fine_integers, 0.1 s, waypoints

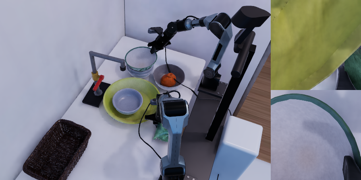R 351 -323 133, 47 11 -88, -50 -79 -37, 6. L 142 57 20, 0 -1 -100, -91 -41 0, 30. Camera -46 754 1186, 27 -57 -78, -90 -43 0
35110,-32323,13295,-26764,8709,-6157,559,14218,5685,1953,26354,-16964,83,2955

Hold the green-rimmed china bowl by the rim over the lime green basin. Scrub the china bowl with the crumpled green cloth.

36024,-32582,17420,-26163,8894,-7230,0,14036,5665,5288,26344,-16923,106,0
